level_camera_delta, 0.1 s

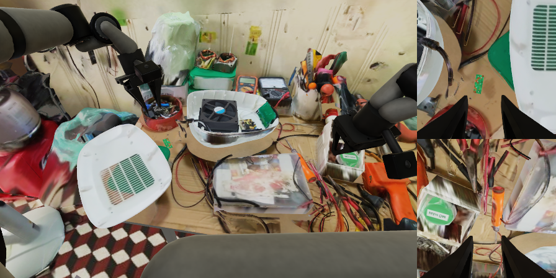R 302 360 306, -3 99 16, -98 1 -21, 29. L -149 328 430, 26 92 -30, -80 3 -60, 33. Base. Camera 500, -1 73 69, 100 1 0

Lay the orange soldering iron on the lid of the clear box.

R500500500500500500501 L500500500500500500501 B505508493
